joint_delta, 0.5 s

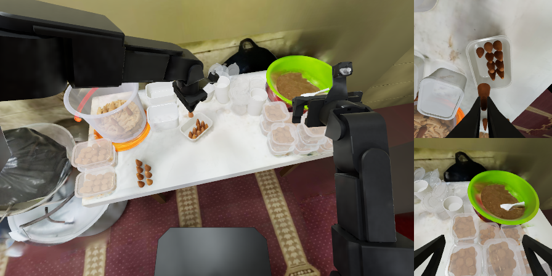R joints -1 10 -3 -116 -4 2 59, 548 -258 249, 85 -6 -52, 1 -99 12, 99. L joints 75 -14 -112 62 87 -3 -64, 618 83 131, -4 5 -100, -81 -59 1, 8. Torso joints 0. Base. Camera 218 25 623, 50 0 -87, 0 -100 0

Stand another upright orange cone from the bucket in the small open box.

L477514499463477487512495 B500500500
